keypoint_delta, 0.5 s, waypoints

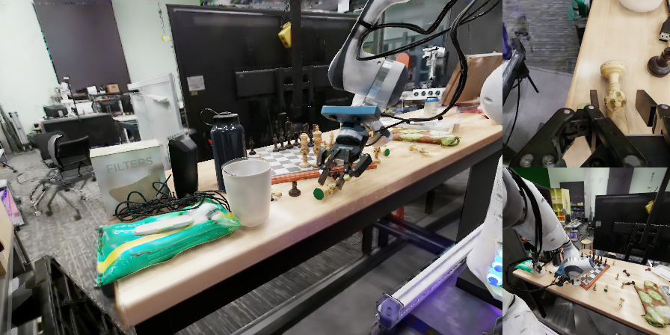R 177 244 565, -56 64 -53, -68 1 73, 46. Camera 273, -3 31 95, 100 9 0

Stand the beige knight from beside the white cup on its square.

R496510496501502499495500506
